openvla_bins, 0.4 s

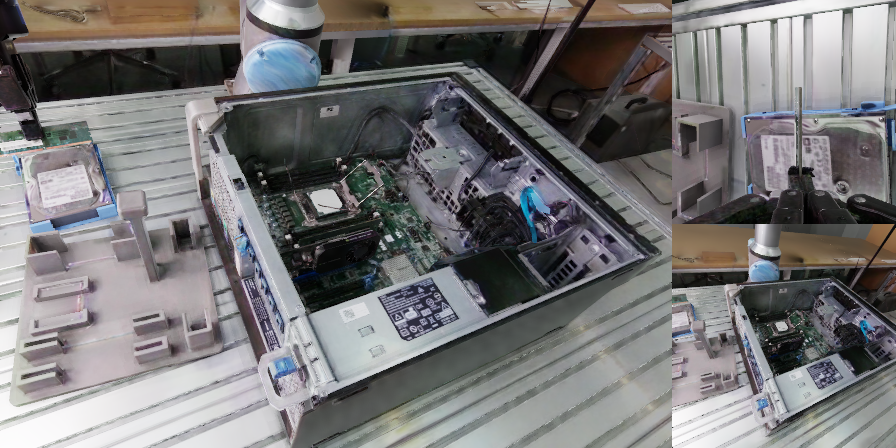R -416 -129 557, 8 89 44, -45 -36 82, 2. Camera 494, 16 -65 -74

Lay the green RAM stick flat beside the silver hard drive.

103 110 184 105 129 113 0
